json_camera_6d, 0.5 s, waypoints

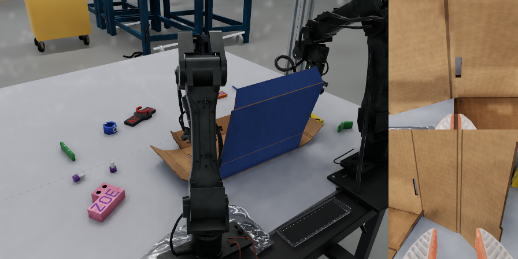R 362 -79 1165, -21 96 19, 79 5 61, 27. L 41 89 981, 26 96 10, 85 -27 45, 3. Camera 625, 0 -86 -51
{"right": {"position": [0.362, -0.079, 1.165], "rotation": [-0.572, -0.276, 0.773, 0.794, 0.052, 0.606], "gripper": 0.027}, "left": {"position": [0.041, 0.089, 0.981], "rotation": [-0.456, 0.030, 0.890, 0.853, -0.272, 0.446], "gripper": 0.003}}

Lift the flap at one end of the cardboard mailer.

{"right": {"position": [0.403, -0.081, 1.157], "rotation": [-0.574, -0.370, 0.731, 0.602, 0.414, 0.682], "gripper": 0.026}, "left": {"position": [0.041, 0.089, 0.981], "rotation": [-0.456, 0.031, 0.890, 0.853, -0.272, 0.446], "gripper": 0.000}}
